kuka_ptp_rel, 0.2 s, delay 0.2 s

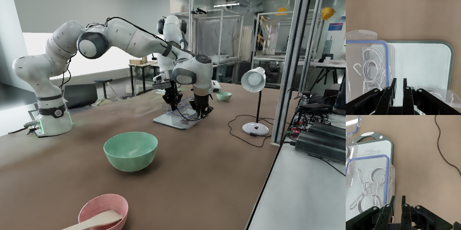R joints 19 56 19 -69 12 124 -66, 604 -43 73, -20 40 -90, 98 3 -21, 17. L joints -53 38 -4 -95 20 138 19, 429 -43 80, 21 1 -98, -98 -2 -21, 17. Camera 1078 -961 465, -55 76 -36, 81 58 -1

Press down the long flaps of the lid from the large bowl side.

R: PTP_REL {A1 -0.03, A2 -0.06, A3 0.06, A4 -0.06, A5 -0.11, A6 0.00, A7 -0.04}
R: GRIP(0.1)
L: GRIP(16.8)
